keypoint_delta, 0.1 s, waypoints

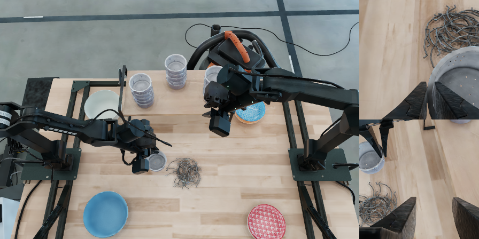R 72 731 388, -62 78 13, 20 -1 98, 27. L -102 918 324, 65 76 2, 4 0 -100, 6. Camera 1022, -2 90 44, 100 2 0

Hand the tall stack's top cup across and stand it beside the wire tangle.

R529472565499500533524500534 L454553484501499504502499492
